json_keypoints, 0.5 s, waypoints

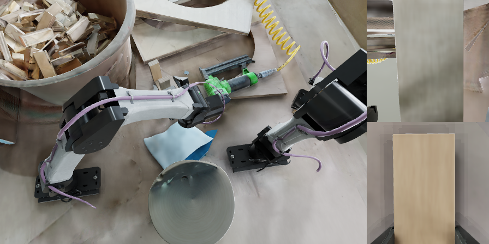R 155 -527 18, 32 -23 -92, -58 -81 0, 34. L 265 -38 114, 89 32 -33, -34 94 1, 69. Camera -99 -48 697, 35 -5 -94, -15 -99 0
{"right": {"points": [115.6, -499.9, 128.7, 170.4, -505.0, 18.6, 138.6, -549.3, 18.3]}, "left": {"points": [158.1, -76.8, 153.5, 249.6, 3.7, 114.4, 279.8, -79.7, 114.0]}}

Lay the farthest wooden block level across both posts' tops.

{"right": {"points": [136.2, -451.1, 241.3, 170.0, -451.3, 124.3, 142.5, -483.1, 124.0]}, "left": {"points": [92.5, -79.5, 230.1, 177.9, -5.8, 169.5, 207.0, -90.2, 173.8]}}
